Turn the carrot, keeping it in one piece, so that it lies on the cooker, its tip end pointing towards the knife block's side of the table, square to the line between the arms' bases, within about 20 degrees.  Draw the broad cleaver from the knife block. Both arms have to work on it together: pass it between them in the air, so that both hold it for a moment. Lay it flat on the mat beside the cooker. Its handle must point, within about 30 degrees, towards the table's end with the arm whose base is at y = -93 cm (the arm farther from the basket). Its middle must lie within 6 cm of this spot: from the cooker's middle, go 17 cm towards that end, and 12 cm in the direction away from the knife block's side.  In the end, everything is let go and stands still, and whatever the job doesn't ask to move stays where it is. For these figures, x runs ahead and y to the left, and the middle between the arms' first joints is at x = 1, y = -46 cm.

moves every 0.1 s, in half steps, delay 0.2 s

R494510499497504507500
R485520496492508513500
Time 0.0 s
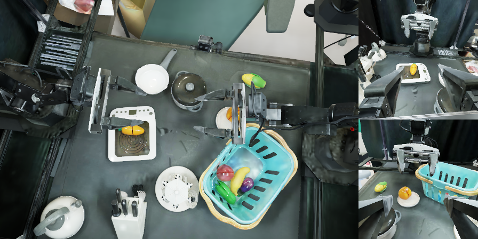C576 R480639295597523494506501600064 L510646292400503505504491599064

R475534495489512524500
R469546494486514532500
R467550493487512538500
R467548493490512540500
R471542492494510541500
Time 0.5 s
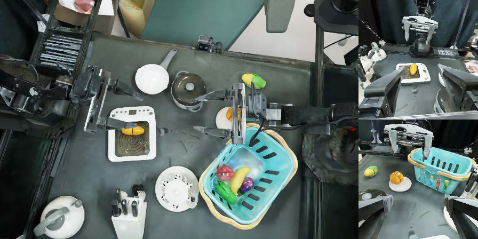C576 R475647293590540483514511598064 L510646292400503505504491599064

R475532494498508541500
R479526495502506540500
R481526497504506540500
R486524498506504540500
R488524498506504542500
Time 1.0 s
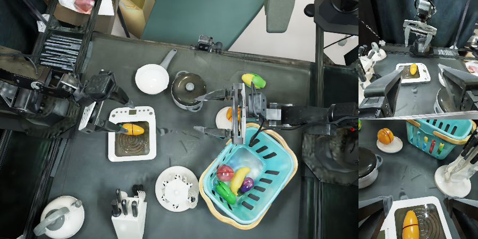C576 R468658291571567476514519597064 L510646292400503505504491599064

R490522499508504541500
R492522497508502539500
R493520497510502539500
R493520495512502539500
R493520493514504538500
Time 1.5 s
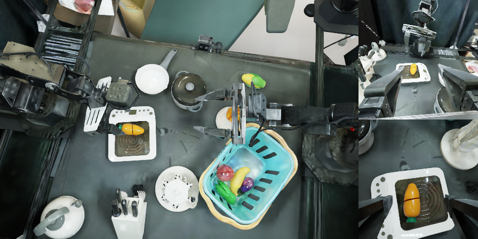C576 R464666292544588480509518598064 L510646292400503505504491599064

R495518493515504536500
R499508494509504523500
R503504495511502519500
R503504495511500519500
R501506494511502521500
